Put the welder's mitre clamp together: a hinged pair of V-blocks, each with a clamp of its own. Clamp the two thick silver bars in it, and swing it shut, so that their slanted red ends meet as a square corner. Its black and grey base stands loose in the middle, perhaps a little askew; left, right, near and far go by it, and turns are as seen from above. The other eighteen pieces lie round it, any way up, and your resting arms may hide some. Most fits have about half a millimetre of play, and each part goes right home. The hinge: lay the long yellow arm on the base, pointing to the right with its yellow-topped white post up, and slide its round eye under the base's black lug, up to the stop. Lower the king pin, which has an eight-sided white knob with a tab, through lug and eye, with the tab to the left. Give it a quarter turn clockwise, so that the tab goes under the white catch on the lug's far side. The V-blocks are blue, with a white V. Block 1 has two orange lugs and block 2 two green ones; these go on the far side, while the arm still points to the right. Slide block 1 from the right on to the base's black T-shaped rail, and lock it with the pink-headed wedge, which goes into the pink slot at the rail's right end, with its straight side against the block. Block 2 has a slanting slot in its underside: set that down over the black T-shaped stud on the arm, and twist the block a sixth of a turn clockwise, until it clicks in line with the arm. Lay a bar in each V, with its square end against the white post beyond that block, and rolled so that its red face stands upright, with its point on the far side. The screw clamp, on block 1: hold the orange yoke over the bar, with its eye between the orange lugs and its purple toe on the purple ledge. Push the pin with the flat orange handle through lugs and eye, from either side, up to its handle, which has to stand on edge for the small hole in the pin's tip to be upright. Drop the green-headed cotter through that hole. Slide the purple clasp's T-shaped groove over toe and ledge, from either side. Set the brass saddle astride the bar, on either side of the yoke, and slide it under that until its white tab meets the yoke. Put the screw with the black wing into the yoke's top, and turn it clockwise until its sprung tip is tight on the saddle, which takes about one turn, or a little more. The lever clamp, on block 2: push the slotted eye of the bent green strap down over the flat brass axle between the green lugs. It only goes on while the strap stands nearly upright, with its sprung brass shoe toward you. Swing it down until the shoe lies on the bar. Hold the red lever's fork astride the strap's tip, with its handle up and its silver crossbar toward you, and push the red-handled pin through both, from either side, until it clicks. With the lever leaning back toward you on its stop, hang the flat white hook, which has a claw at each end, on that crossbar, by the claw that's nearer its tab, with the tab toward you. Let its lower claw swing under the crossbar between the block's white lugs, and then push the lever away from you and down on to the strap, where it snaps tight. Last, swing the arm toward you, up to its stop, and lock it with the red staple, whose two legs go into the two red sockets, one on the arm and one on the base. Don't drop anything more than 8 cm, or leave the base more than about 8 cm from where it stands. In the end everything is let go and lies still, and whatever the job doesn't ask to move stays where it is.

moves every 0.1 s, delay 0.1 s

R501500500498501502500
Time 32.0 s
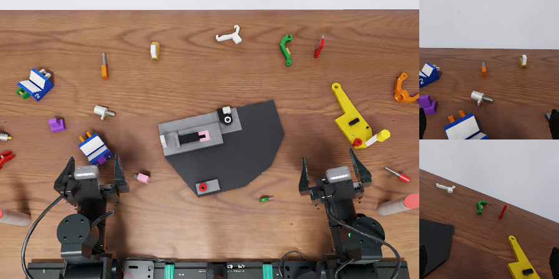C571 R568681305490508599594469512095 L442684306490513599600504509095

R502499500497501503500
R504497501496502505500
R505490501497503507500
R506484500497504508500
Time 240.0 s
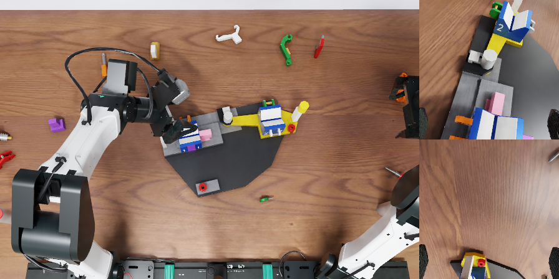C571 R612688328487599504507505400093 L493695335578560519539478410093

R499498482496471493494 L513480485496502490500
R498499483496473494500 L512481485496502490500
R498499485497477494500 L512481485496502490500
R498498490498483496500 L512481485496502490500
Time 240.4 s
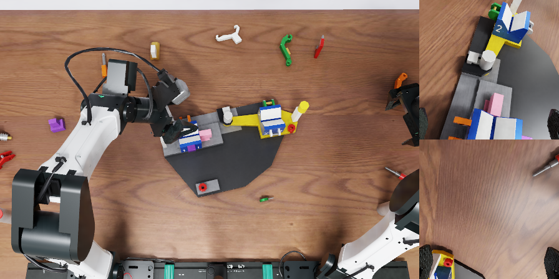C571 R612689323492600498532501405087 L493695334578560519539478410093

R499497491498485496500 L513481485496502490500
R499497491498485496500 L513481485496502490500
R498498489498484496500 L512483486496502491500
R498497489498484496500 L511486487496502492500
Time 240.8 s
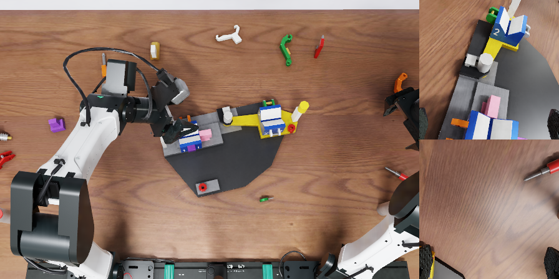C571 R612689320494600495543498410087 L494693334579558519538477411093

R498497492498488497500 L510487487497502492500
R498497496499492498500 L510488487497502493500
R498497498499495498500 L510488487497502493500
R497498498500496499500 L510487488497502493500
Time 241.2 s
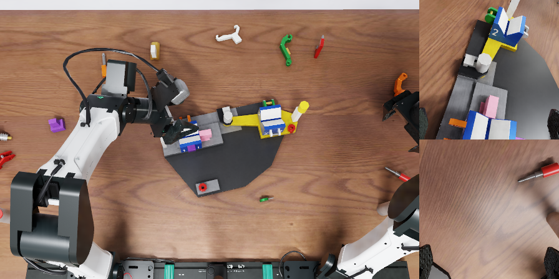C571 R612689319496600494550497413087 L494693334579558519538476411093

R497498498500497499500 L510487488497502493500
R497498498500497499500 L510487488497502493500
R497497498 L510487488497502493500
R497497498 L510487488497502493500
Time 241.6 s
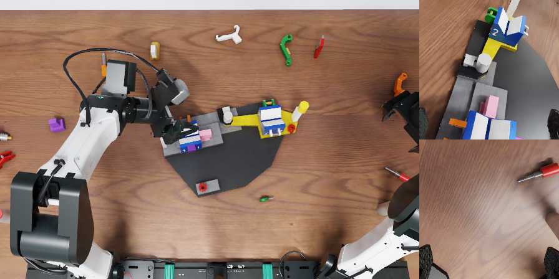C571 R612689319496600494551496414087 L494693333580558518538476411093

R497497498 L510489490498502494500
R497497498 L507493493498502495500
R498497499 L505497496498501497500
R499498499 L504499497
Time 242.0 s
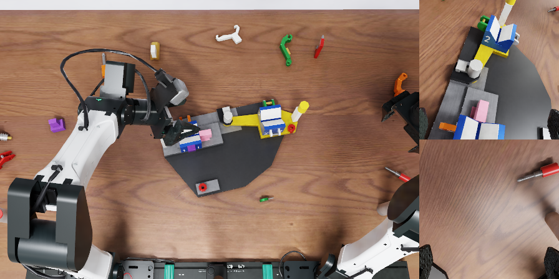C571 R612688318497600494552497415087 L495690332582554517537473411093

L503499498
L503500498
L503500498
L503500498
L503500498
L503500498
L503500498
L503500498
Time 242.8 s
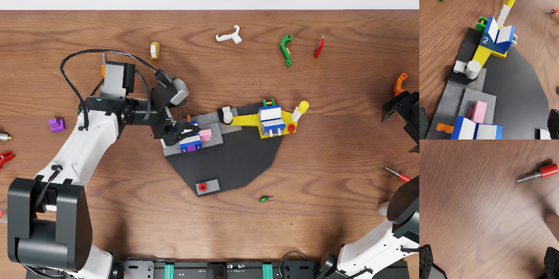C571 R612688318497600494553496415087 L495690331583554517537471411093

L502500499
hold
R500501494498492499494
R500501488496484498494
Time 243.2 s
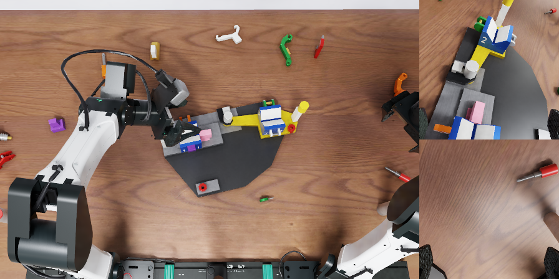C571 R611689318497600493554496416084 L496690331583553516536471411093

R501501485495478497494
R501501483494475497500
R502501482493473498500
R502501482493472498500
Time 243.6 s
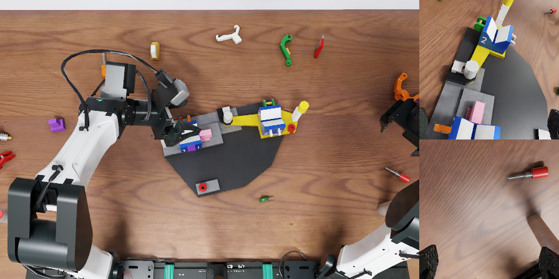C571 R611689312502599488571490430079 L496690331583553516536471411093

R502501482492472498494
R502501482492472498494
R503501482492472499495
R503501482491473500500
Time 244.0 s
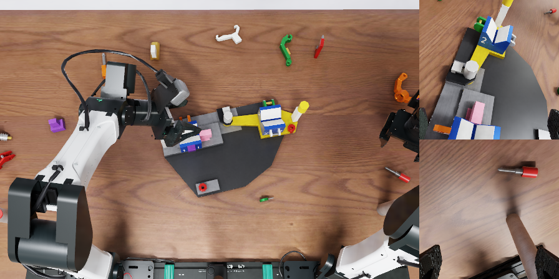C571 R611689306507598482587485453072 L496690331583553516536471411093

R503501482491473500495
R503501482491473500500
R502501482490472501500
R503500483490472501500
